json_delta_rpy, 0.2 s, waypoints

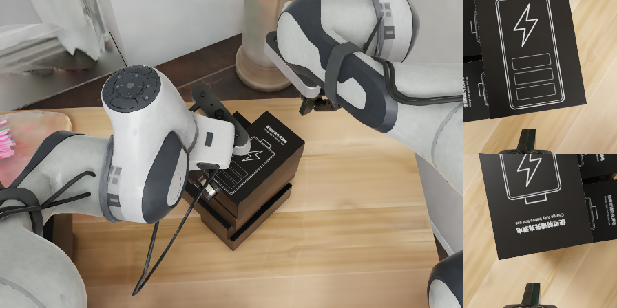R 563 -128 288, -9 14 -99, 83 56 1, 0. L 422 57 283, 11 -20 -97, -82 -58 3, 0. Camera 6 18 1166, 47 -1 -88, -2 -100 0

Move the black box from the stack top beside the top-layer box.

{"right": {"position": {"x": 7.8, "y": 7.6, "z": -3.9}, "rotation": {"roll": -0.4, "pitch": 0.3, "yaw": 6.9}}, "left": {"position": {"x": -8.0, "y": 5.2, "z": 2.1}, "rotation": {"roll": 0.6, "pitch": -1.7, "yaw": 5.6}}}
